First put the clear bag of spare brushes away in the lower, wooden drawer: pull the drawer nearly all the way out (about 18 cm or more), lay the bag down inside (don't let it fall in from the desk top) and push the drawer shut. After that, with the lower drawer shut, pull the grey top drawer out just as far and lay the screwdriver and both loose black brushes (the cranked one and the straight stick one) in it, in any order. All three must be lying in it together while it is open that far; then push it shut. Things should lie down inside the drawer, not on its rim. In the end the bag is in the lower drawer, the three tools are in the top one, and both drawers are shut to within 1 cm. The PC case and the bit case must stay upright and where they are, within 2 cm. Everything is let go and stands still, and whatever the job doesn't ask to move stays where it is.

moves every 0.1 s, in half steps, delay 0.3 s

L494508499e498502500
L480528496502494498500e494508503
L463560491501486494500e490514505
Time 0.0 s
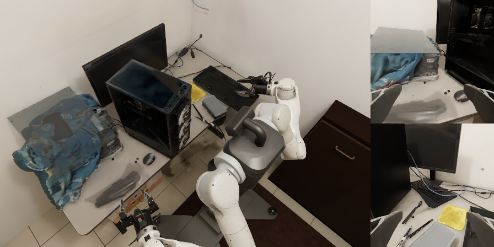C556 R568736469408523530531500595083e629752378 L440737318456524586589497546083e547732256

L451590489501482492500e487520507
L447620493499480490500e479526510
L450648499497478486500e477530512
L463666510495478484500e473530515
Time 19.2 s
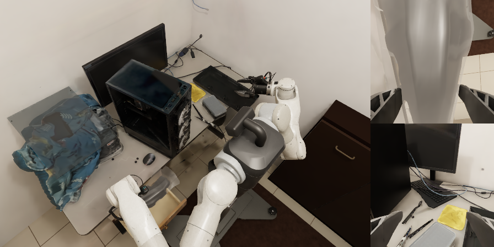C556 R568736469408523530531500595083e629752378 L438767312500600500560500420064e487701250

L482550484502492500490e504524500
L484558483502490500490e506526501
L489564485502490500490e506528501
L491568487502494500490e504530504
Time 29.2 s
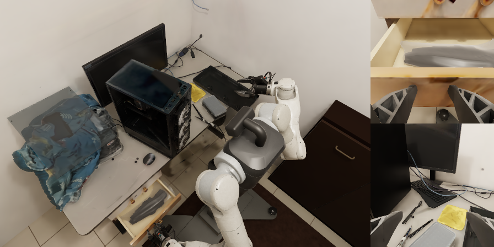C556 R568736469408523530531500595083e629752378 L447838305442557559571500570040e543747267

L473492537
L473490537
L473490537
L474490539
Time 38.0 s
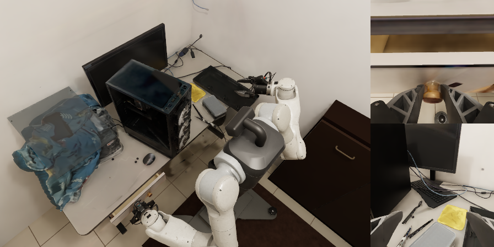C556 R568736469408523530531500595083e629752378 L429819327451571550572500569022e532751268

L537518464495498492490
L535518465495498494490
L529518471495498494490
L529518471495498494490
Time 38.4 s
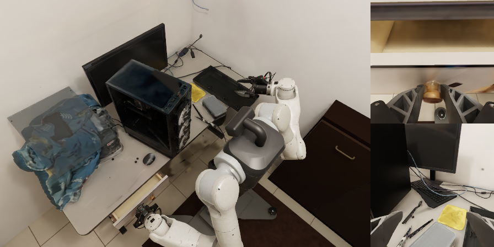C556 R568736469408523530531500595083e629752378 L434819322452572550572500570022e537748266

L533516467497500494490
L535516467
L533516467496498496490
L533516467496498496490
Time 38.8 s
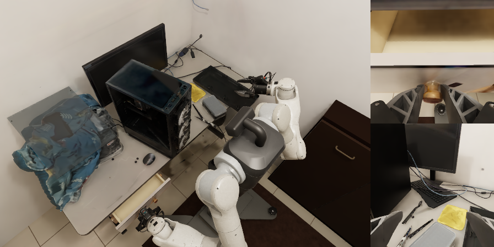C556 R568736469408523530531500595083e629752378 L438819319452572550572500570022e540746265

L533514467495498494490
L533514467495498494490
L528514473
L528514473
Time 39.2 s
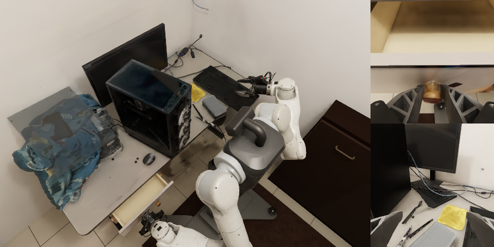C556 R568736469408523530531500595083e629752378 L442819314452572550572500570022e544743263

L531514469
L533514467
L531514469
L531514469
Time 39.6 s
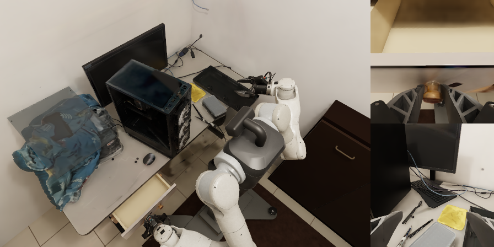C556 R568736469408523530531500595083e629752378 L446819310452573549572500570022e547740262

L533512467
L531512469
L528512473
L526512473
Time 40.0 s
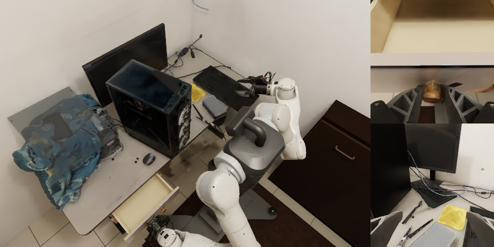C556 R568736469408523530531500595083e629752378 L450819306452573549572500570022e551737261

L526512473
L524512476
L522512478
L522512478
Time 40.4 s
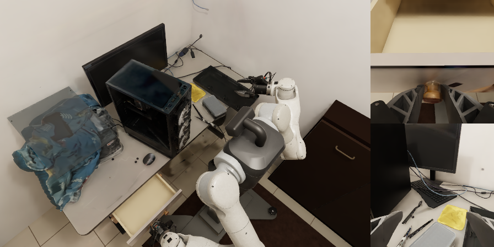C556 R568736469408523530531500595083e629752378 L454819302452573549572500570022e554734261

L522512478
L520512480
L518512482
L518512482
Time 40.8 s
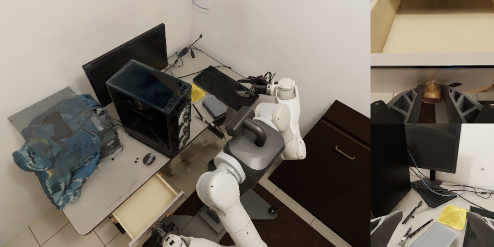C556 R568736469408523530531500595083e629752378 L456819300452573549572500570022e555733261

L518512482
L518512482
L516512482
L516512482
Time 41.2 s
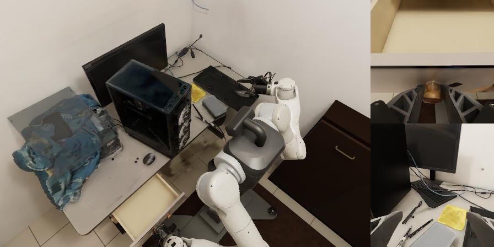C556 R568736469408523530531500595083e629752378 L457819299452573549572500570022e556731261

L518512482
L518512482
L518512482
L518512482
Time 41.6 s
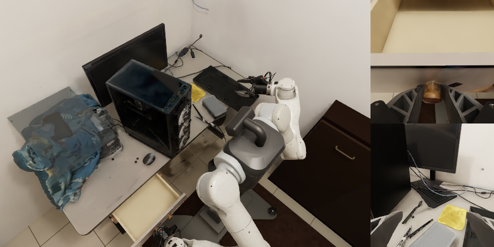C556 R568736469408523530531500595083e629752378 L458819298452573549572500570022e557731261

L518512482
L516512482
L515512487
L513512487
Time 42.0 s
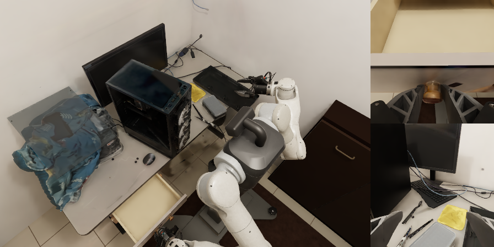C556 R568736469408523530531500595083e629752378 L460819296452573549572500570022e558730261

L511512489
L511512489
L513512489
L513512489
L511512489
L511512489
R500500500500500500460 L511510489
R500500500500500500460 L509506491
R500500500500500500461e522482494 L507506493
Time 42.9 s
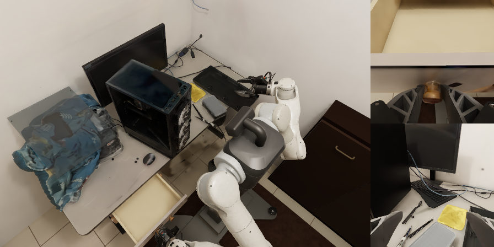C556 R568736469408523530531500595083e630752378 L460819296452573549572500570022e558729261

R500500500500500500480e527478491 L506504495509500507521
R500506498500500498492 L504500496520500518521
L503500494517498514514
L501498494509498509500
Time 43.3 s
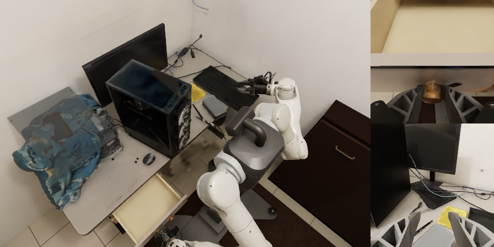C556 R568736469407523530531500595035e631750377 L461819296452572550572500570025e558729261

Re524478496 L502494498507500509500
Re528476493 L502494498509500509500
L502496496509498507500
L502496496509498507500
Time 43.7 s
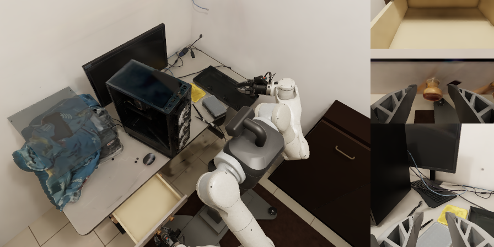C556 R568736469407523530531500595031e632749376 L461819295445561557572500570042e560731263

L502498498505500506500
L500500498
hold
hold
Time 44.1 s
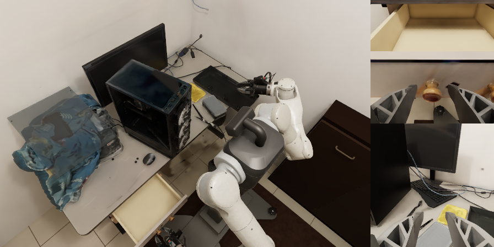C556 R568736469408523530531500595031e635747376 L462817294441554560571500570042e561732264

hold
hold
hold
R496498502e500500504
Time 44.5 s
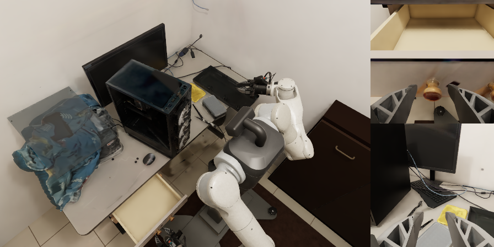C556 R568736469408523530531500595031e635747376 L462817294441554560571500570042e561732264

R485496507498500504500e499504510
R469494515495500511500e494510519
R452494523494500517500e488514527
R436494528490500521500e485518536
R422494529488500521500e480520544
R408494531486498519500e477522550
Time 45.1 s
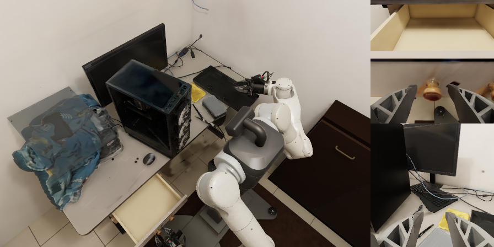C556 R562735472406518530531504595031e634748380 L462817294441554560571500570042e561732264

R396496528482498520500e473522557
R386500523480496518500e469520559
R377508514477494512500e466518563
R372516504474494506500e464514568
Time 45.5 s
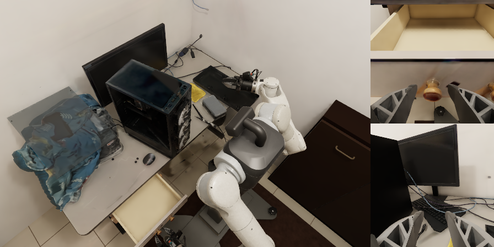C556 R547734478405508530531516594031e630752388 L462817294441554560571500570042e561732264

R367524492474492500500e464508568
R368536482475492494500e462504570
R373546472479492486500e462498570
R382558461482490478500e462494568
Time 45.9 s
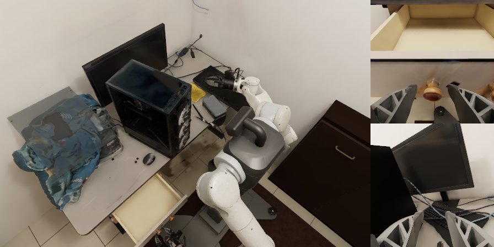C556 R521736481404506526527535590031e624755401 L462817294441554560571500570042e561732264

R395568456485490473500e462488568
R413578454489492469500e466484563
R433586454492494463500e469480559
R454590458496494460500e471478557
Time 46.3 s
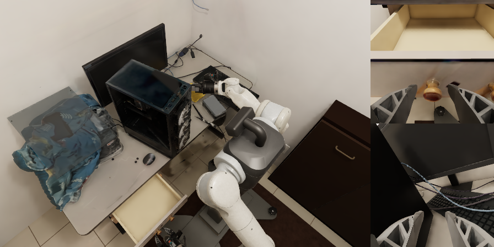C556 R494749474405524519528546584031e616753416 L462817294441554560571500570042e561732264

R473590466502494460500e475474553
R492590477506496457500e478474546
R506584483508498459500e480474542
R517574492509500463500e485474536
